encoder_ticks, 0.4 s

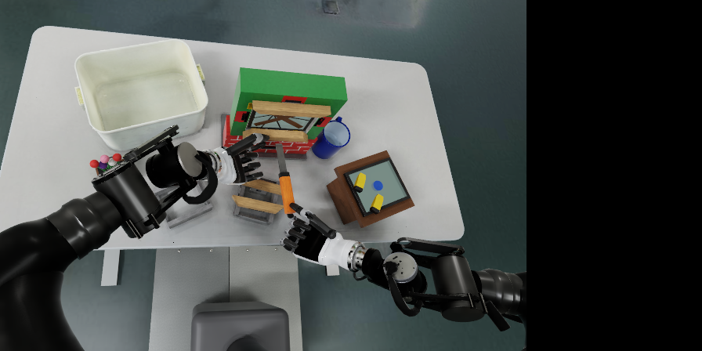R joints 49 -32 9 115 79 -30 29, 343 -13 121, 89 45 4, 2 5 -100, 17, tips -63 125 174, -72 165 192, -67 123 143, -86 121 132, -107 126 124. L joints -63 25 -16 -75 -46 30 25, 482 43 134, 68 -73 4, 6 0 -100, 31, tips 31 112 191, 33 179 200, 40 128 150, 61 130 141, 82 136 135. Camera 195 170 748, 31 -19 -93, 0 -98 20
2602,1684,2145,3360,2952,1711,2383,17,-63,125,174,-72,165,192,-67,123,143,-86,121,132,-107,126,124,1332,2330,1870,1193,1519,2392,2336,31,31,112,191,33,179,200,40,128,150,61,130,141,82,136,135

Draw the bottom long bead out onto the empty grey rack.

2656,1690,2106,3329,2980,1740,2366,0,-63,125,174,-72,165,191,-67,123,143,-86,121,132,-107,126,124,1292,2318,1922,1234,1479,2357,2337,36,31,113,191,33,178,200,40,128,150,61,130,141,82,136,135
